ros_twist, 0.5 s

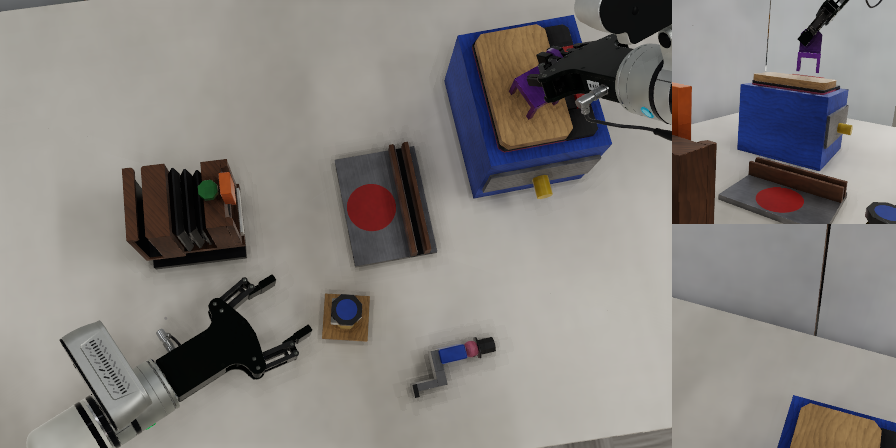R 488 -231 197, 55 23 -80, 38 -93 0, 6. L 311 62 58, 43 -87 -22, -89 -46 7, 60. Camera 168 24 921, 26 -4 -97, -14 -99 0

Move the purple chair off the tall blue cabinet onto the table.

right_twist: {linear: {x: -0.001, y: 0.001, z: 0.030}, angular: {x: 0.00, y: 0.00, z: 0.00}}
right_gripper: {position: 0.000}
left_twist: {linear: {x: 0.000, y: 0.000, z: 0.000}, angular: {x: 0.00, y: 0.00, z: 0.00}}
left_gripper: {position: 0.060}
